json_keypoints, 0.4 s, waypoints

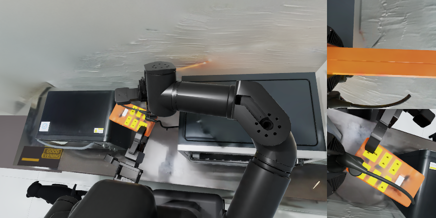R 404 50 423, -7 30 -95, 98 21 0, 29. L 354 103 321, 96 -28 0, 0 0 100, 40. Camera 150 -199 1215, 31 24 -92, 8 -97 -22
{"right": {"points": [412.6, 12.9, 536.8, 380.4, 44.4, 423.0, 427.8, 54.7, 422.8]}, "left": {"points": [238.2, 136.5, 320.9, 353.6, 103.5, 350.8, 353.5, 103.4, 290.8]}}

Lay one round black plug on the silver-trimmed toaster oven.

{"right": {"points": [371.6, -148.0, 535.4, 354.7, -113.2, 421.4, 374.3, -109.3, 421.4]}, "left": {"points": [237.8, 136.5, 320.7, 353.2, 103.5, 330.3, 353.1, 103.4, 310.3]}}
